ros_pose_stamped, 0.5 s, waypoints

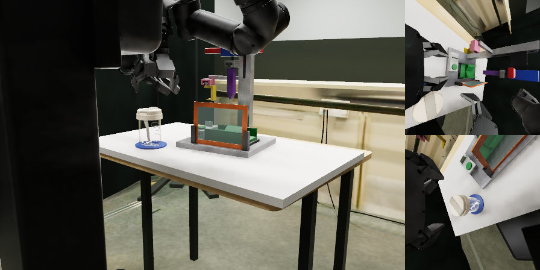R 180 141 175, 24 43 -87, -87 50 0, 103. L 296 181 171, 21 -79 -57, -97 -26 0, 52. Camera -553 -718 276, 73 65 -21, 67 -75 0
right_pose: {position: {x: 0.1803, y: 0.1406, z: 0.1751}, orientation: {x: -0.486, y: 0.836, z: 0.128, w: 0.220}}
right_gripper: {position: 0.1027}
left_pose: {position: {x: 0.2963, y: 0.1814, z: 0.1711}, orientation: {x: 0.703, y: -0.539, z: 0.366, w: 0.284}}
left_gripper: {position: 0.0521}

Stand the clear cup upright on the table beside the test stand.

right_pose: {position: {x: 0.1804, y: 0.1407, z: 0.1751}, orientation: {x: -0.486, y: 0.836, z: 0.127, w: 0.220}}
right_gripper: {position: 0.1020}
left_pose: {position: {x: 0.2904, y: 0.1978, z: 0.1808}, orientation: {x: 0.704, y: -0.541, z: 0.364, w: 0.282}}
left_gripper: {position: 0.0702}
